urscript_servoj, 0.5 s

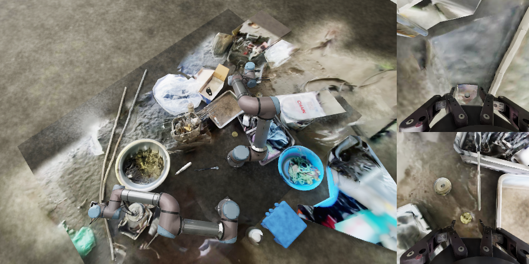R joints -127 -122 -89 -63 87 -40, 46 -865 71, -6 4 -100, 54 84 0, 62. L joints 131 -21 31 -108 -96 39, 905 390 13, 15 -10 -98, 55 83 0, 67. Camera 227 220 1683, 8 -33 -94, -97 -23 0
servoj([-2.2197, -2.1290, -1.5481, -1.1002, 1.5204, -0.6972]) # right
rq_move(74) # right
servoj([2.2850, -0.3622, 0.5443, -1.8849, -1.6715, 0.6765]) # left
rq_move(61) # left

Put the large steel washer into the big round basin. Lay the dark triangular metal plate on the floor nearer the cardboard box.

servoj([-2.2206, -2.1817, -1.5858, -1.0096, 1.5204, -0.6977]) # right
rq_move(73) # right
servoj([2.2848, -0.3606, 0.5514, -1.8920, -1.6718, 0.6760]) # left
rq_move(60) # left
